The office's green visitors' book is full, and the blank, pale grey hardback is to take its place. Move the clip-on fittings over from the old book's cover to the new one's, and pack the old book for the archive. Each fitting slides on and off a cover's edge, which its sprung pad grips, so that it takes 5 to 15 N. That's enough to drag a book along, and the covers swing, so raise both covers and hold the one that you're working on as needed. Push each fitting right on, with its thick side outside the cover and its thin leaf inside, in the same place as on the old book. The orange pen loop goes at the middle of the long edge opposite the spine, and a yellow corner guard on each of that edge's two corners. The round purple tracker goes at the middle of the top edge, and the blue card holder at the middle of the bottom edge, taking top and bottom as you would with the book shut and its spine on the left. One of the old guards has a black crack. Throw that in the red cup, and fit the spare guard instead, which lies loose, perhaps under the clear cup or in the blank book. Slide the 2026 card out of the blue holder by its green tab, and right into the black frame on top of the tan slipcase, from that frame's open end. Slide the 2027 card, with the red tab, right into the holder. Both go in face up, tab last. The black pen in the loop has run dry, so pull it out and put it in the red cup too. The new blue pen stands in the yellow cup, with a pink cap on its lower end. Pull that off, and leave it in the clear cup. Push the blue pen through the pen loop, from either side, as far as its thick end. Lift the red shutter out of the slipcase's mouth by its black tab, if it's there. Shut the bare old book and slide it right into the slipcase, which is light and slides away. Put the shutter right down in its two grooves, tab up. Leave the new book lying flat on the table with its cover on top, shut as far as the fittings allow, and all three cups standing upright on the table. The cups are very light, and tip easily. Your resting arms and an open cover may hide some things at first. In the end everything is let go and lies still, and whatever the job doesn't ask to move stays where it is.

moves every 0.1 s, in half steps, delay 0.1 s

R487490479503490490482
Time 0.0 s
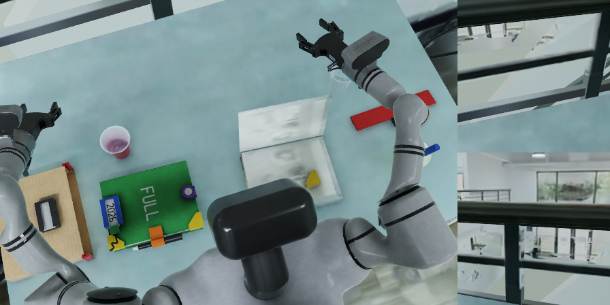C568 R547745434444527578581497559064e589734319 L394744378492558581600501510065e428726278

R477482460508480481482
R462470432513466472489
R451464412517456465500
R447456400522448463500
R446456396524446463500e559466514
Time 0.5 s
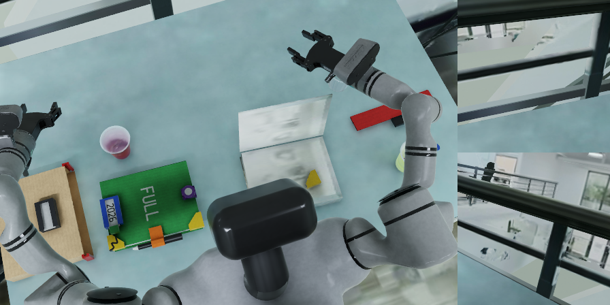C568 R537737418430534563558474577047e595732318 L394744378492558581600501510065e428726278

R444458395529444467500
R443462393530440469500
R441478390531440474500
R436488389536436477500
R437518391534438483500
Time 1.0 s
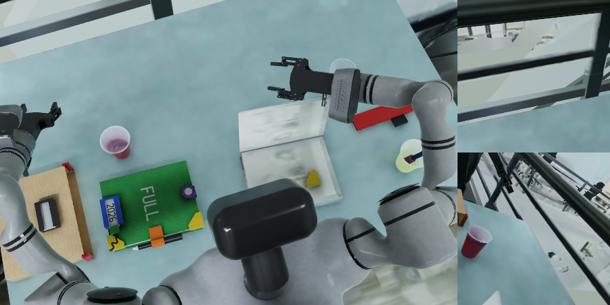C568 R522729390415542531501441581047e604725322 L394744378492558581600501510065e428726278

R440538394533440487500
R444560402527446494500
R446572408526448497500
R450584416525452501500
R453588419524454503500
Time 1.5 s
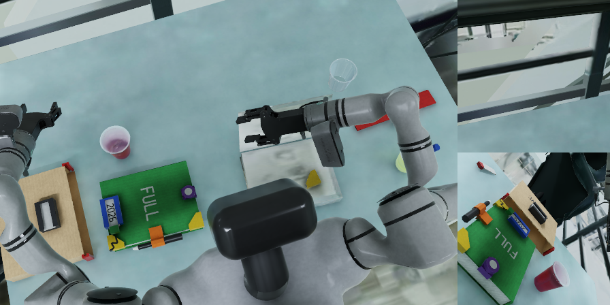C568 R507743363411545498459422547047e599728322 L394744378492558581600501510065e428726278

R455588420522456504500
R453588419521456506500
R453584421520456508500
R455580422522458511500
R461568434517464512500
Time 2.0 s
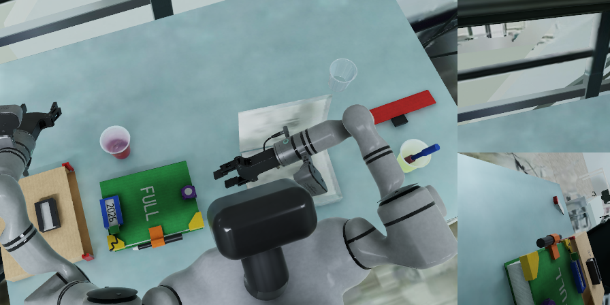C568 R496766342415544471452413507047e590733320 L394744378492558581600501510065e428726278

R466558446512470510500e475500520
R474540463508480509500e485496521
R482526476506486506500
R491512487503492503500
R495502496
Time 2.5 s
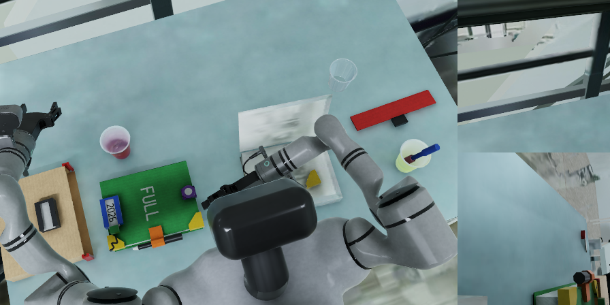C568 R490778331420542458459410488047e584734323 L394744378492558581600501510065e428726278

hold
hold
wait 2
R495500496500498494500
R492504493501496490500
R492504493503496489500
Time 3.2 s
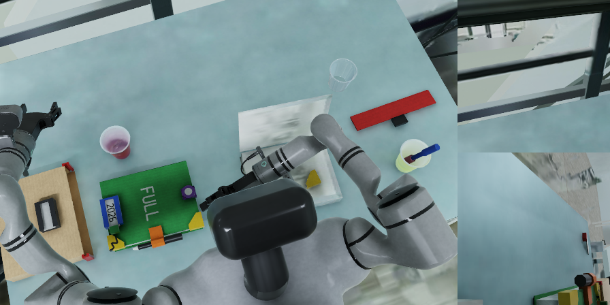C568 R488779330422544456456411488047e583733325 L394744378492558581600501510065e428726278

R494506494502496488500
R494506494502494488500e503486530
R494506494502494488500e505484533
R494504500503496489500
R493504496502496488500
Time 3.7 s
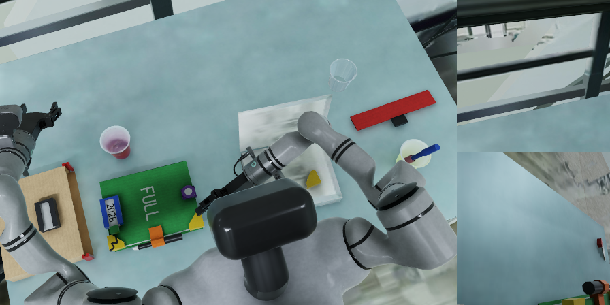C568 R486780329429553453447416486047e582731330 L394744378492558581600501510065e428726278

R494504494502494488500
R494504494503494489500
R492506493503496489500
R492506493502496488500e488482532
R492504493502494488500e487480536
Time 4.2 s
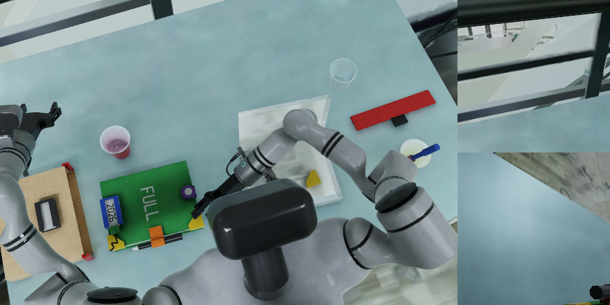C568 R485782327436560451439422484047e578729334 L394744378492558581600501510065e428726278

R494504500502496486500
R493506496502496486500
R494506494503494489500
R494506494502496488500
R494506494502496488500
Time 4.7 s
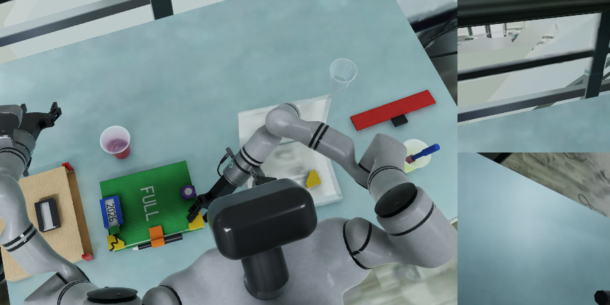C568 R483783325446567450431430481047e574725341 L394744378492558581600501510065e428726278

R497494497498496493500e484480524
R498482499493498496500e491478524
R498478506487502494500
R497476503485500495500
R490460505476508497500
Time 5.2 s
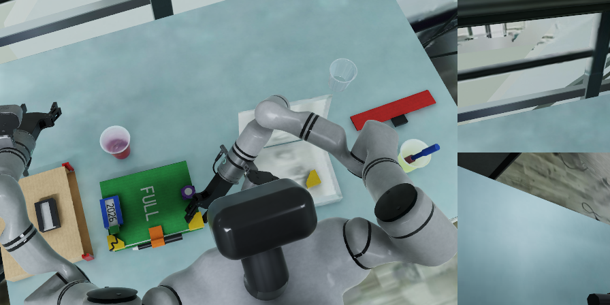C568 R482780325451567445427433484047e570722346 L394744378492558581600501510065e428726278

R486446506470514497500
R486434519471526498500
R490432533476536497500
R492436546480540496500
R493442552480540492500
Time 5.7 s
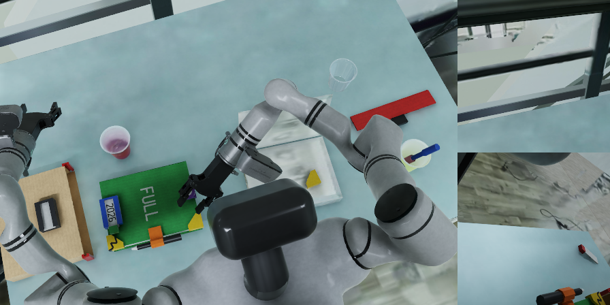C568 R479764330440554442425436517047e571719348 L394744378492558581600501510065e428726278

R491446558479542487500
R490452562480542483500
R488460567482538478500
R485466571481536471500
R484472573483534468500
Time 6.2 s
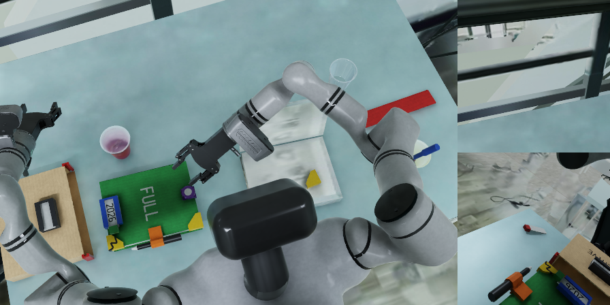C568 R475751345429555456430457557047e575715351 L394744378492558581600501510065e428726278

R485480571485530466500
R487488565485524466500
R488492559485520466500
R491494543489514474500
R491494531493510481500
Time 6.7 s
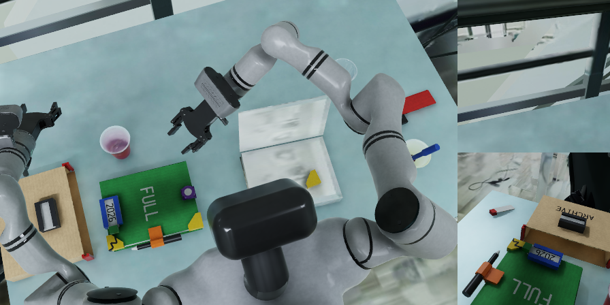C568 R472748362438569463439488578047e564700360 L394744378492558581600501510065e428726278

R496498513497506489500
R497498503
hold
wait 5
R513514483507488511500
R525528466514476521500
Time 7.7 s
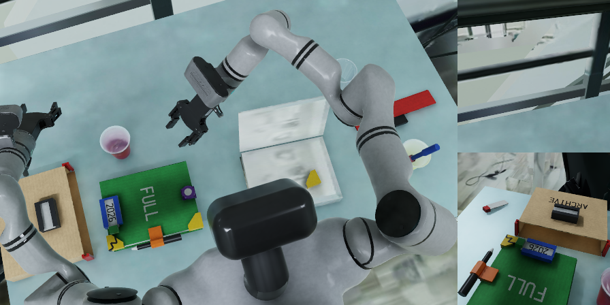C568 R472748363441572463438489578047e563699359 L394744378492558581600501510065e428726278

R545552441522466532500
R555564423531458543500
R560576414535454550500
R553578414538454553500
R543574415540458554500
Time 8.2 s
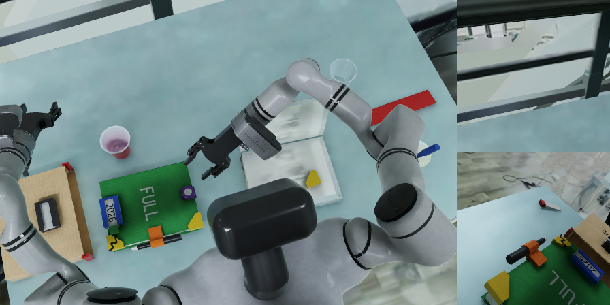C568 R485764344431558457428441535047e580718347 L394744378492558581600501510065e428726278

R535568419541460556500
R520558435534470548500
R505546449526478539500
R488526469520484529500
R482518484513490519500
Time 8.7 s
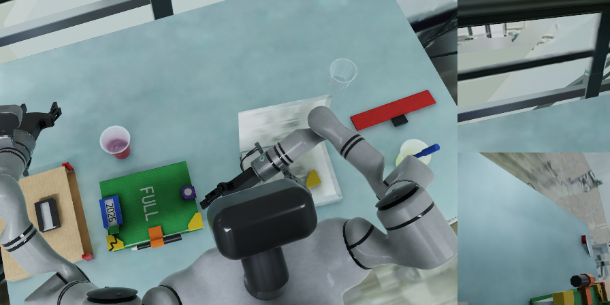C568 R489778330424544453453412493047e586730331 L394744378492558581600501510065e428726278

R485504493507496511500
R492498498
R496498499
R498498499
hold
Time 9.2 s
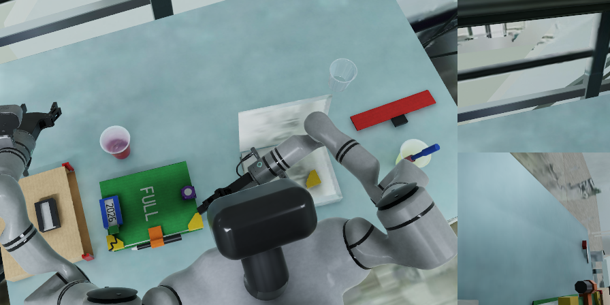C568 R487779329423542452459410488047e584731329 L394744378492558581600501510065e428726278

hold
R493502496
R486506492
R480508490
R480508490
R482506490499500502500
R482506490
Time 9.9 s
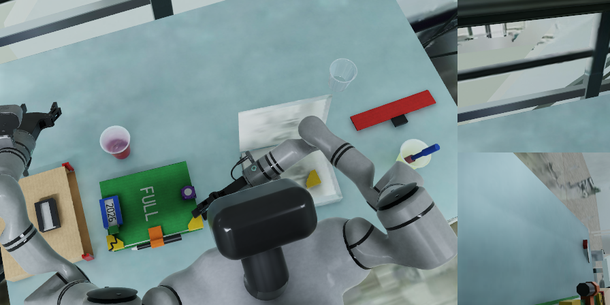C568 R484781327422541453459410488047e582732329 L394744378492558581600501510065e428726278

R489502495e500496508
R495498496e505494510
R500490506494502498500
R498478506490504499500
R494474505488508498500
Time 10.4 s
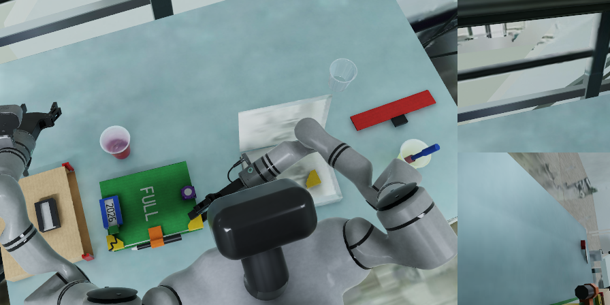C568 R482780326422541452458410491047e581731330 L394744378492558581600501510065e428726278

R491470503484508497500
R485470502484508499500
R483472501483510501500
R485480500489506503500
R494490500e504494507
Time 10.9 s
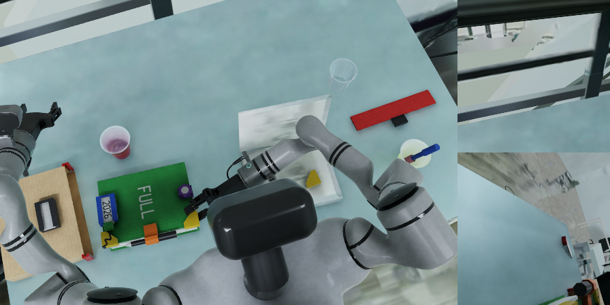C568 R480775326420536452456411507047e582731330 L394744378492558581600501510065e428726278

R496494501e505494510
R499496504
R497496503
R498496501
R498496501
R498496501
R495476509490514499500
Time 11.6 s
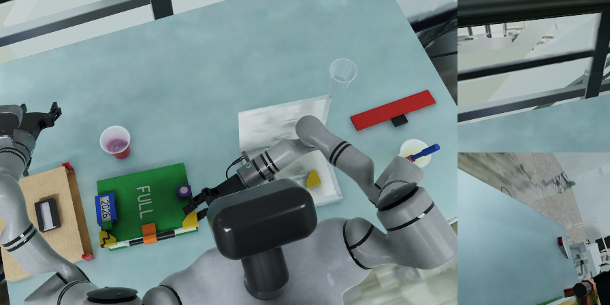C568 R480774326420535452456410508047e584731330 L394744378492558581600501510065e428726278

R491458516482526497500
R490440533469534493500
R490430547455538489500
R486430560455540484500
R485436564454538480500
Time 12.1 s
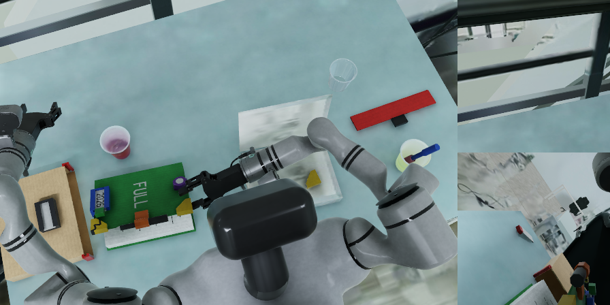C568 R477761334411531466455423545047e589730328 L394744378492558581600501510065e428726278

R483448570457534477500
R482456574458532473500
R481466576462528468500
R481472578464526466500
R482484574466520467500
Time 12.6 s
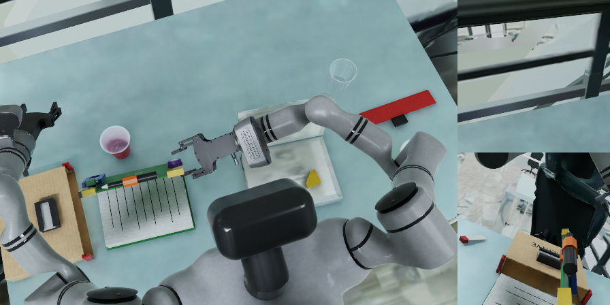C568 R473750351413543478461465585047e589720342 L394744378492558581600501510065e428726278

R485492569468516467500
R487496550477510474500
R490496534484506483500
R493496515490502491500
R496496505
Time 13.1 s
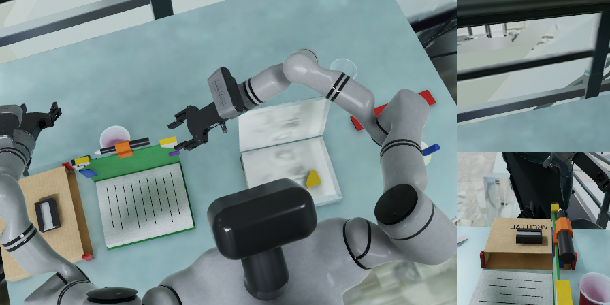C568 R470750365422557476467495594047e579708356 L394744378492558581600501510065e428726278

hold
hold
hold
R516486501500500500487 L507480490493512504470
R533474502502500501487 L517458478487524509470
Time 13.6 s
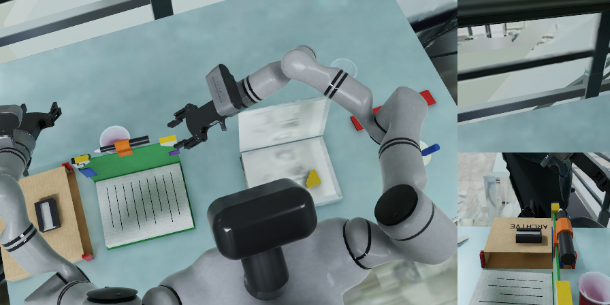C568 R470749365422558475467496594045e578706357 L394744378493559580600501508060e426724278

R535448502501502498492 L523440465481542515480
R528428498 L531440453475556520495
R486428492503502490500 L533456447475564520500
R451442483501506482500 L536478444478568516500
R434464478505504483500 L539490441480568511500
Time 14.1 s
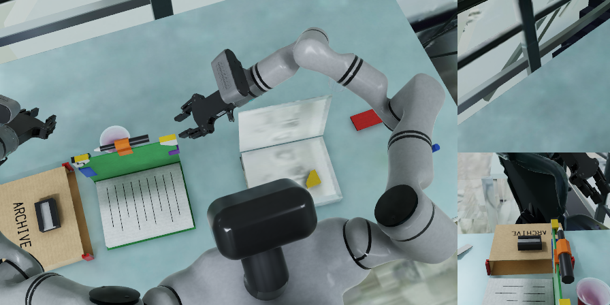C568 R473735364425562477470500596035e581698360 L403734367518574564591512460035e411707281

R435488480505502485500 L538492445483568509500
R451500483502504488500 L537498446488568505500
R463498485502502492500 L538502449491568502500
R483500493 L532514455494556498500
R494500498 L527518464497548497500
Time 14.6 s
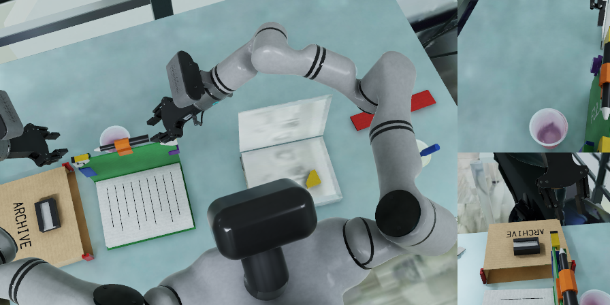C568 R460732360431570481474501596035e567688364 L412735352545583534548510413035e406690288

L521520473497534497500
L515514484497522497500
L507506492499512498500
hold
hold
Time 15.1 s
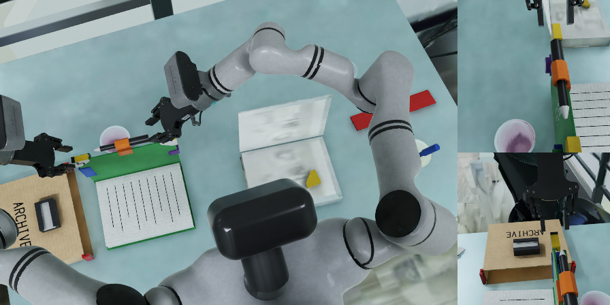C568 R460732360432570481474501596035e565688364 L416739346554582521526507404035e408685293

hold
hold
R490510497 L511520503
R481520494 L521538506498498499500
R473526492 L525544506
R469528491 L521538506
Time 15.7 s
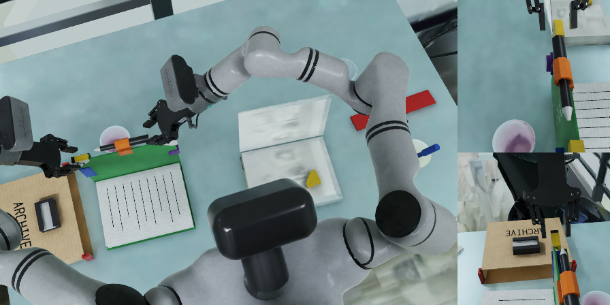C568 R458735359432571481474501596035e564689364 L419743347553582520526506404035e408688293

R475522492 L513522504
R481516494498500499500 L504508501
R489508497
R495502496
hold
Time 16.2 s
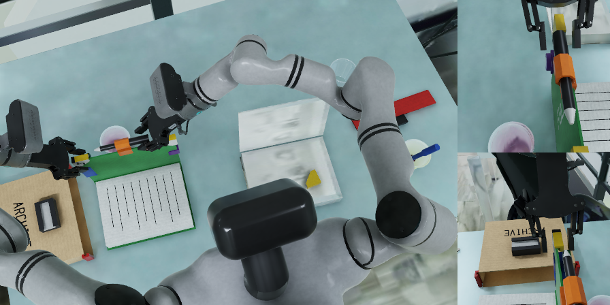C568 R453740358432571480474502596035e559691363 L421747348554582520526506404035e409692292

hold
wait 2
R500500500500500500466 L500500500500500500465
R500500500500500500466 L500500500500500500465
R500500500500498500479 L500500500500500500479
R500500500500498500486 L500500500500500500488
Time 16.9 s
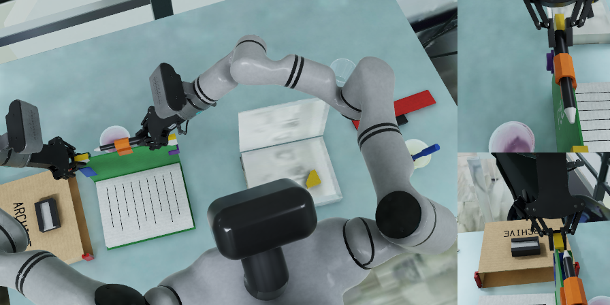C568 R453740358432571480474501596015e559691363 L421747348554582520526506404013e409692292

R500500500500500500486 L500500500500500500488
R501500498500500500486 L500500500500500500488
hold
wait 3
R513498504
R527498506
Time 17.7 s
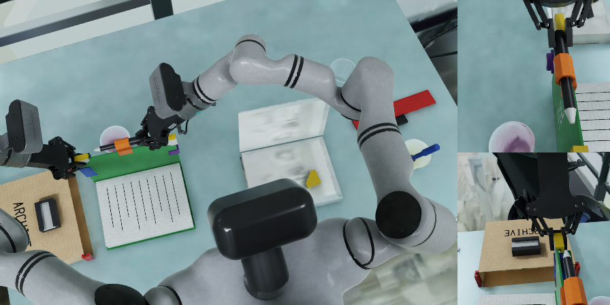C568 R453739358432571480473501596015e561691363 L421747348554582520526506404013e409692292

R548500515
R559500518
R567500520
R569500521
R556500517
